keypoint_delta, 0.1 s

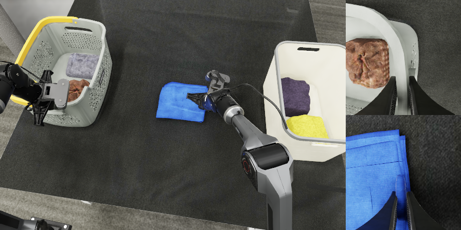R 122 903 525, -8 88 46, 96 19 -20, 9. L -355 744 425, 15 96 22, -6 23 -97, 11. Camera 922, 0 89 46, 100 0 0

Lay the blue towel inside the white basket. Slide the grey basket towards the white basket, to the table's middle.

R500502497510504494493501498 L500500500501497511499503489
